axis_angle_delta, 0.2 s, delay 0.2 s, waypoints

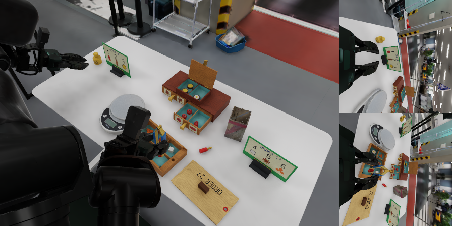R 321 -166 152, 77 13 -63, 17 -99 0, 34. L 445 383 106, 84 -27 -47, -31 -95 0, 29. Camera 5 -475 805, 50 41 -76, 64 -77 0

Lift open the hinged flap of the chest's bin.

right position: -0.4 0.3 0.1; rotation: 0.87 -0.24 0.43 0.4; gripper: 2.5
left position: 0.0 0.0 0.0; gripper: 3.0
